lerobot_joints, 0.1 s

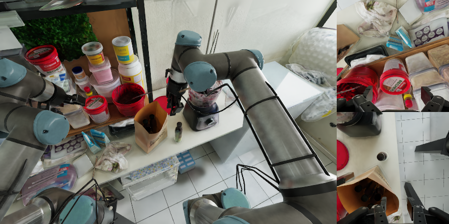R joints 99 -104 92 -77 -80 -95, 342 -66 395, -4 16 -99, -97 -25 0, 42. L joints 72 -126 112 -104 -82 -15, 381 359 410, 47 0 -88, 2 100 1, 87. Camera -102 -31 907, 65 -3 -76, -5 -100 0
{"right_j1.pos": 99.2, "right_j2.pos": -104.1, "right_j3.pos": 91.9, "right_j4.pos": -77.0, "right_j5.pos": -80.1, "right_j6.pos": -95.0, "right_grip.pos": 48, "left_j1.pos": 71.6, "left_j2.pos": -125.7, "left_j3.pos": 112.3, "left_j4.pos": -104.0, "left_j5.pos": -81.8, "left_j6.pos": -14.6, "left_grip.pos": 100}

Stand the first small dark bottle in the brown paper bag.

{"right_j1.pos": 98.9, "right_j2.pos": -103.0, "right_j3.pos": 93.8, "right_j4.pos": -79.9, "right_j5.pos": -81.2, "right_j6.pos": -91.1, "right_grip.pos": 48, "left_j1.pos": 71.6, "left_j2.pos": -125.7, "left_j3.pos": 112.3, "left_j4.pos": -104.0, "left_j5.pos": -81.8, "left_j6.pos": -14.6, "left_grip.pos": 100}
